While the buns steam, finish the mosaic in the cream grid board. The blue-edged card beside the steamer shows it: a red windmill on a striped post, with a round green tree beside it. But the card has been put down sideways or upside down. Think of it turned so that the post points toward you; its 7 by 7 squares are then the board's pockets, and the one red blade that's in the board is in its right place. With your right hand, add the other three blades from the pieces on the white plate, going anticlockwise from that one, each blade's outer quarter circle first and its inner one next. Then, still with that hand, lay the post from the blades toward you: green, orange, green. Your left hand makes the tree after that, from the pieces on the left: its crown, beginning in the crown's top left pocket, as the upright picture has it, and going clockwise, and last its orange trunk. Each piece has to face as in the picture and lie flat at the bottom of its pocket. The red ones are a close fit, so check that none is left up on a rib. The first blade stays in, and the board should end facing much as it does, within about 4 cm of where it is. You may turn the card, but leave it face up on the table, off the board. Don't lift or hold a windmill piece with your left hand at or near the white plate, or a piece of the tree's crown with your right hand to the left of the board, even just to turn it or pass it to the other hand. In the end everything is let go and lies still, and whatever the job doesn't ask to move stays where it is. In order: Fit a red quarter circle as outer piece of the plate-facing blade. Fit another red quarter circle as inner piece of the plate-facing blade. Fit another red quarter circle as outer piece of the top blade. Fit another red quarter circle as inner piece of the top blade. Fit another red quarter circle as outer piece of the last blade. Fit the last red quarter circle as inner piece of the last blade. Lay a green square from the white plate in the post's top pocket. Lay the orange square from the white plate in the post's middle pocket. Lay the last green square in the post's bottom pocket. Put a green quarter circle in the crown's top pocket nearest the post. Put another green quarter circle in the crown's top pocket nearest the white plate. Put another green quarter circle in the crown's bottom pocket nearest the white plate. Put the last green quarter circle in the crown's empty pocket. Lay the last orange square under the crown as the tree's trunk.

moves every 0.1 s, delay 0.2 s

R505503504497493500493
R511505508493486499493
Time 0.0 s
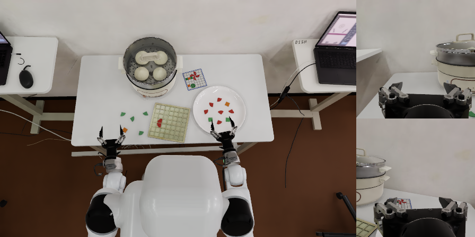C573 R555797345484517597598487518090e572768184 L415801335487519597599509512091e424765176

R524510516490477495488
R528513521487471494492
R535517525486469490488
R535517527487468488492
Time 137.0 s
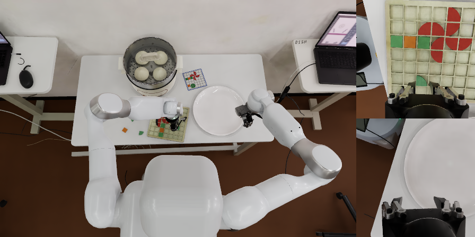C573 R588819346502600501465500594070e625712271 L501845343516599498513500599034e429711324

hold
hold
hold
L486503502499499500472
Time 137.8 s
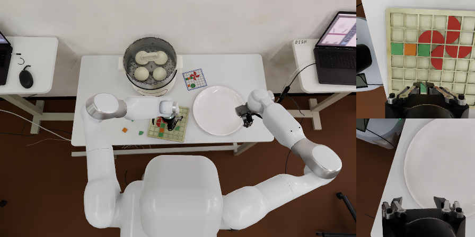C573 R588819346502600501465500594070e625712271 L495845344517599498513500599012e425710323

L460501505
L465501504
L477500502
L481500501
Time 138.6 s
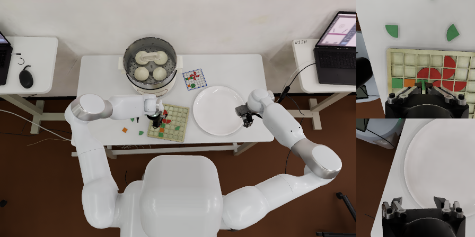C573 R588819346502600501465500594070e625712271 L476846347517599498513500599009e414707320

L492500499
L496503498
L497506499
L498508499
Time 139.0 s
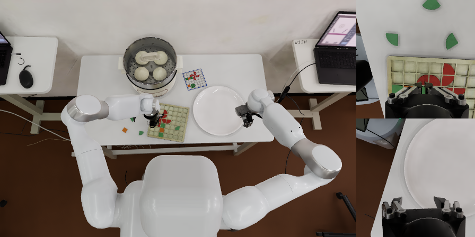C573 R588819346502600501465500594070e625712271 L473846347517599498513500599009e411707319

L498509499
L500506499
L500504499
L500504499
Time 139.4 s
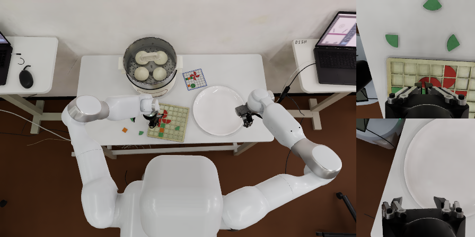C573 R588819346502600501465500594070e625712271 L472847347517599498513500599009e411708318

L500504499
L499504499
L499504499
L500504499
L499504499
L494493500500497500500
L489482501500494500500
L466480507500483498529
L449484511501473496529
L432495511500467496521
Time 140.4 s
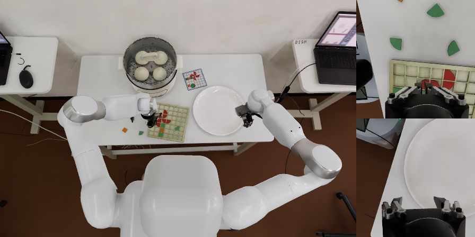C573 R588819346502600501465500594070e625712271 L469843348518598499505500600012e406706316

L436498510501467495506
L444503510501471496500
L451507506501475497500
L468511505501484498500
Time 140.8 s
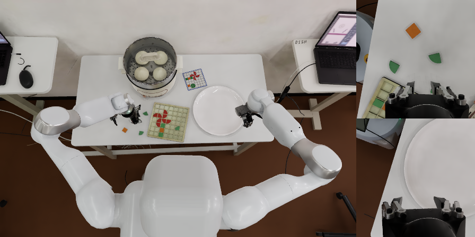C573 R588819346502600501465500594070e625712271 L445841353522597509462500592037e386706303

L478514502500490499500
L492509501500496500500
L496503500
hold
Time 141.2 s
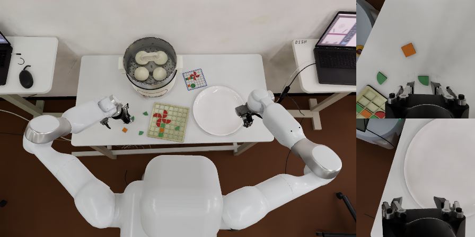C573 R588819346502600501465500594070e625712271 L433844355522596515443500582037e379709296

hold
hold
L500505500
L502510500500499500500
L502511499
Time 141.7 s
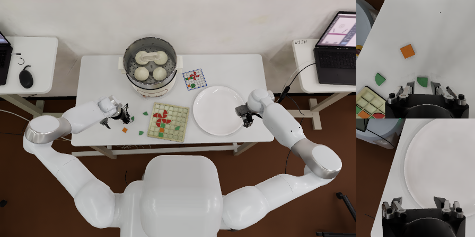C573 R588819346502600501465500594070e625712271 L433845355522596515443500582037e379710296

L502508499
L501504501500500500494
L501503501500500500494
L501502500500500500484
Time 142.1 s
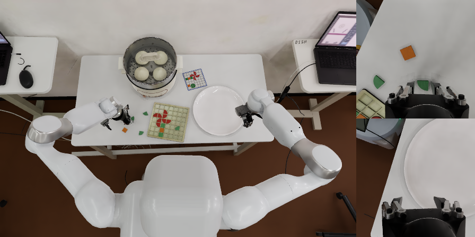C573 R588819346502600501465500594070e625712271 L433848355522596515442500581037e380711297

L501502500500500500487
L501501500500500500492
hold
hold
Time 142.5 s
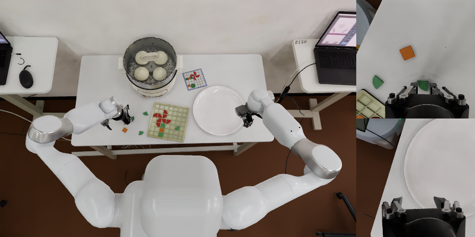C573 R588819346502600501465500594070e625712271 L433848355522596516442500581024e380711297

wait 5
L506492498500498500500
L512483497500496500500
L534479494500491499500
L551481493501486499500
L566488486500484499500
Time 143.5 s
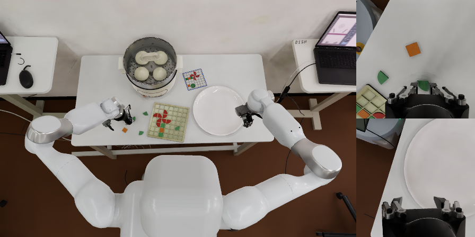C573 R588819346502600501465500594070e625712271 L437845355520597517437500578024e380711297

L569493483499484499500e520512520
L570496484499484499500e528512525
L566497486500484499500
L566498485500483499500
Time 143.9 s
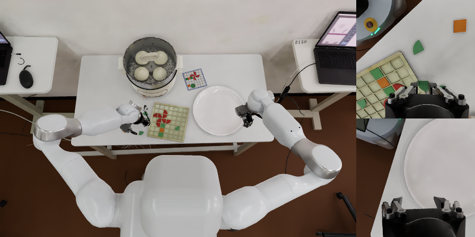C573 R588819346502600501465500594070e625712271 L460841351515597521419499559024e385716301

L566499485500483499500
L566499487500484499500
L563501487500484499500
L554503491500485500500
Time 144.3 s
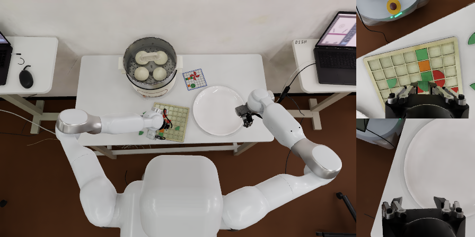C573 R588819346502600501465500594070e625712271 L486841345509596525407500536024e400725310

L546505492500487500500
L530507497501491500500e526525501
L518510499500495500500e515522497
L506507501
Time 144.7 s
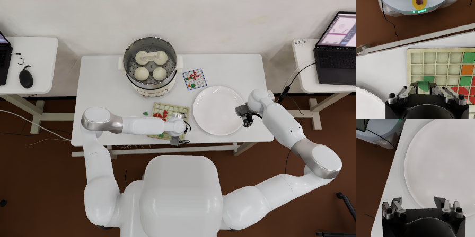C573 R588819346502600501465500594070e625712271 L507843341504596526401500517024e417735316

L502501503
L500498503
L500499502
L500499502
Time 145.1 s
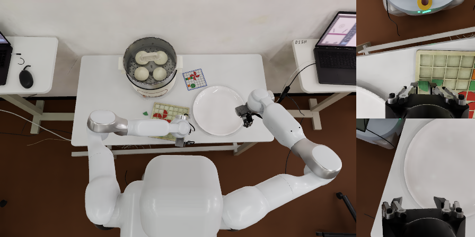C573 R588819346502600501465500594070e625712271 L510845340503597526401500514024e420740315

L500499502
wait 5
L499502501
L498504501
L498504500
L499503498
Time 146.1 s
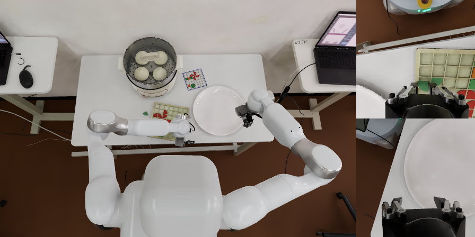C573 R588819346502600501465500594070e625712271 L510845341503596526401500513024e420739315

L499502498500500500514
L499502498500500500514
L499502497500500500511
L499502496
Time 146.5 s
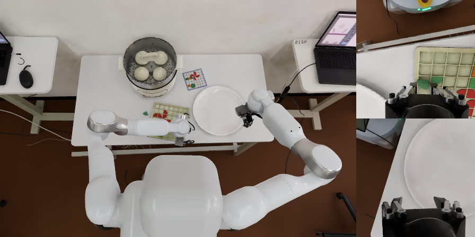C573 R588819346502600501465500594070e625712271 L510845342503596527401500513030e420740315

L499502497
hold
hold
L496500501
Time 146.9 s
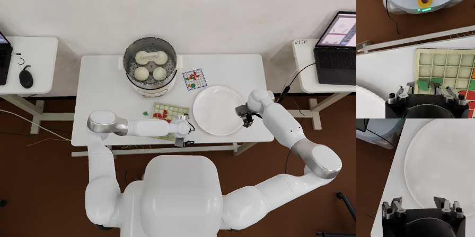C573 R588819346502600501465500594070e625712271 L510846341503596527401500513037e420740315

L493500501
L491500501
L493500501
L499498502e497504497
L504497503e501505498
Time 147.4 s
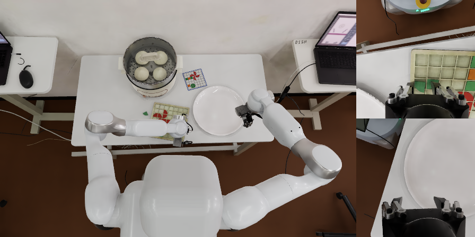C573 R588819346502600501465500594070e625712271 L507846341503596527401500513037e418740314

L505498509
L503499515
L496499518
L489499518
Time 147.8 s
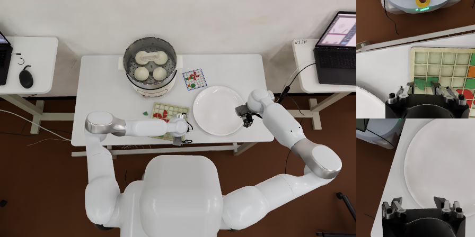C573 R588819346502600501465500594070e625712271 L508846343503596526401499514037e418741313

L489500508
L492501500
L498501493e495506495
L498501492e495506495
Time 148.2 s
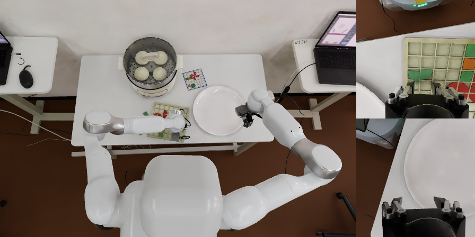C573 R588819346502600501465500594070e625712271 L505846347503596527401500513037e416740313

L499498494
L500494497
L505496497500499500479
L510497497500499500479
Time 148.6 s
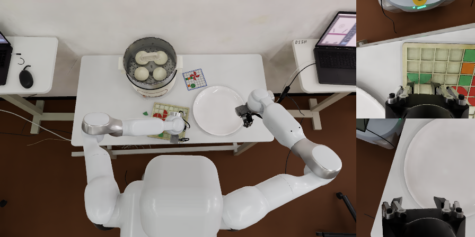C573 R588819346502600501465500594070e625712271 L504846345503596527401500514037e415741312

L513499496500500499485
L509499497
L506501498500500500492
L508501498500500500493
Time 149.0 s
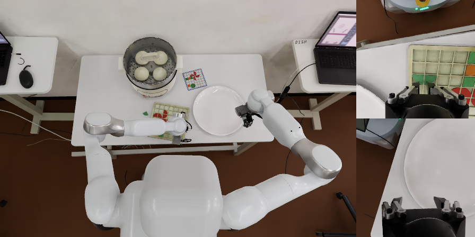C573 R588819346502600501465500594070e625712271 L506845343503596526401500513017e417742313

L508502498500500500495
L504504499
L502506500
L501504500
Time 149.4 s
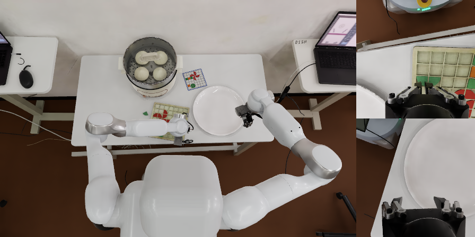C573 R588819346502600501465500594070e625712271 L509846342504596526401500513009e418742313

L502502500
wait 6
L495493499499501500500
L489485498
L469482498496501501529
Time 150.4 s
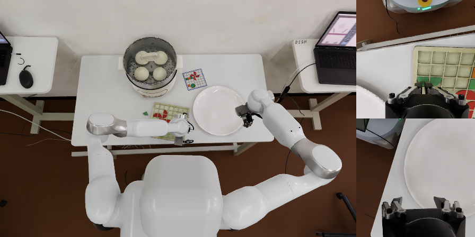C573 R588819346502600501465500594070e625712271 L509847342504596526401500513009e418742313

L454483498494501501529
L442489499494500501521
L442493496494501501506
L441496495493502501500
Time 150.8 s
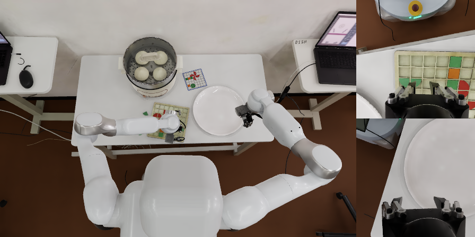C573 R588819346502600501465500594070e625712271 L495842341503598519401500514034e407737310

L440497495493502501500e459487475
L440498497494501501500e463488474
L443500496494500501500
L451502497495500501500
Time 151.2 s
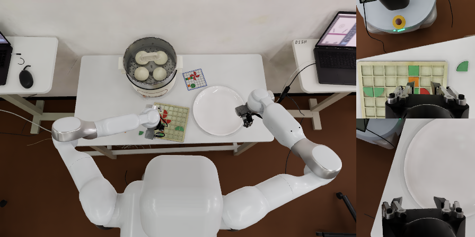C573 R588819346502600501465500594070e625712271 L471842339501600509402500517037e391731302

L457504499496500501500
L471506500497500501500
L481508502e499489503
L492505502e502490506
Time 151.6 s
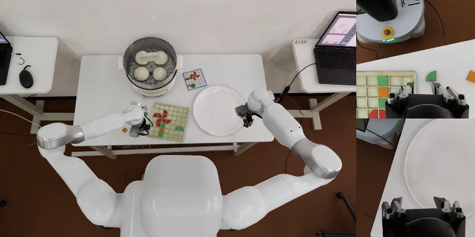C573 R588819346502600501465500594070e625712271 L453843337501600502402500518037e382727295

L495501502
L501498503
L501498502
L501498502
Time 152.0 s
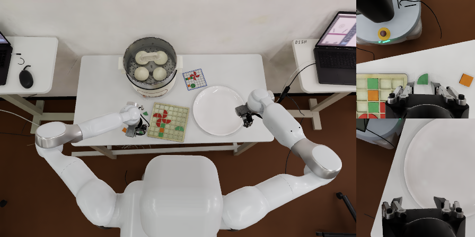C573 R588819346502600501465500594070e625712271 L449845337500600501402500518037e381725295

L501498502
L501498502
hold
hold
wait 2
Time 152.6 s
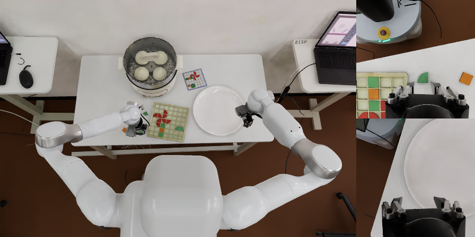C573 R588819346502600501465500594070e625712271 L449845337500600501402500518037e381725296

L500505500
L500509500
L500510499
L499509499e506494508
L499507499499500500494e506490510
L497503501499500501494
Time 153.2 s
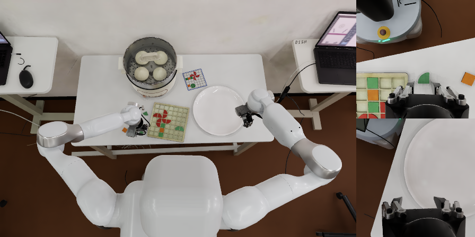C573 R588819346502600501465500594070e625712271 L450847337500600501402500518037e382725296

L497502501500500500484
L498502500500500500487
L498501499500499500492
L497501499
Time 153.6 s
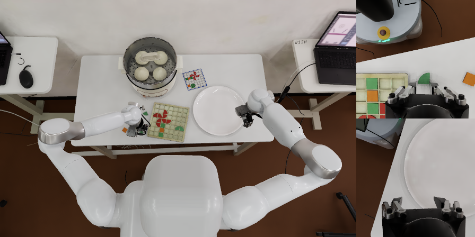C573 R588819346502600501465500594070e625712271 L450848337500600501402500519027e384723299

L497501499
L498501499
hold
hold
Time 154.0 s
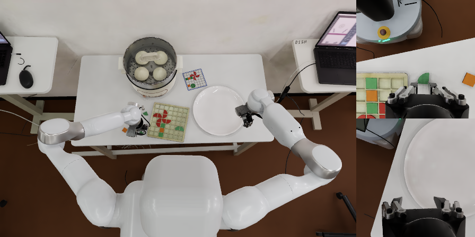C573 R588819346502600501465500594070e625712271 L450848337500600501402500518024e383723298

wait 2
L505492499
L510483499
L531479502
L549480506501499499500e525494524
L564486504e536500531
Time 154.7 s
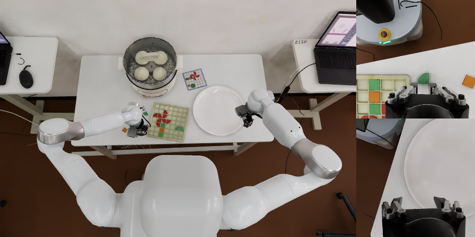C573 R588819346502600501465500594070e625712271 L452846336499600500401499517024e385722300

L563491504501500500500
L564496503
L564498503500499500500
L562500503500498500500
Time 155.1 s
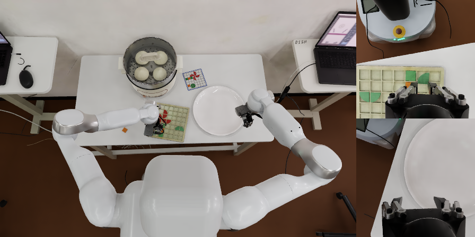C573 R588819346502600501465500594070e625712271 L475841336500600500401500515024e398723309

L561500504
L552502504501499499500e538521509
L544504504e532522504
L529509502
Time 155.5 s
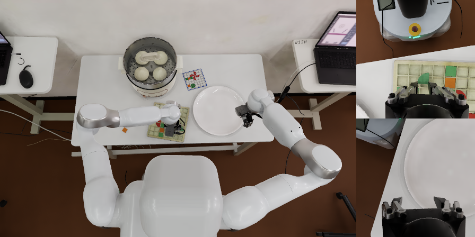C573 R588819346502600501465500594070e625712271 L498842336499600500401499514024e415728317

L520509502
L508505503
L505500502
L504498501
